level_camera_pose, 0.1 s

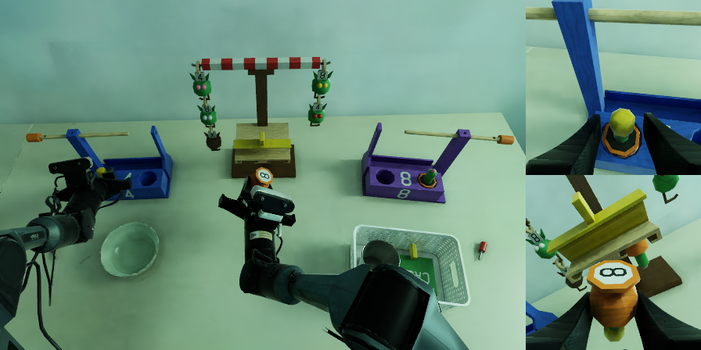R -23 632 401, -5 18 98, 89 46 -4, 40. L -399 677 464, -16 47 87, 98 -1 19, 44. Camera 766, -1 83 56, 100 2 0
R494658350495518598589546496040 L400669366484547587598499519044

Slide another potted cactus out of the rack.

R497655349491519598576564495030 L400669366484547587598500518044
